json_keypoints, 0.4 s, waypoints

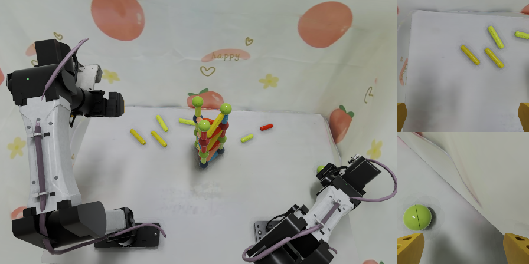R 143 -433 68, 40 -48 -78, -77 -64 0, 69. L 278 291 308, 46 -1 -89, 0 -100 2, 94. Camera -124 20 829, 52 0 -85, -1 -100 -1
{"right": {"points": [94.8, -375.1, 161.6, 177.3, -404.6, 68.2, 108.7, -461.9, 68.5]}, "left": {"points": [222.3, 293.1, 414.4, 277.6, 234.3, 308.9, 277.9, 348.3, 307.1]}}

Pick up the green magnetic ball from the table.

{"right": {"points": [140.0, -355.6, 146.1, 217.4, -381.5, 47.4, 149.1, -438.8, 49.2]}}
